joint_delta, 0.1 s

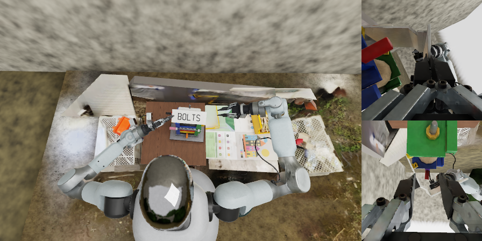R joints -19 23 -2 84 -139 10 84, 458 -241 350, 6 86 -50, -100 6 0, 28. L joints 46 -33 13 -107 -112 14 36, 428 24 358, 39 -89 22, -45 3 89, 3. Camera 63 -34 1337, 33 1 -94, 3 -100 0

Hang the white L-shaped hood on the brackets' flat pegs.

R500500500500500500500501 L508470513551592452592497
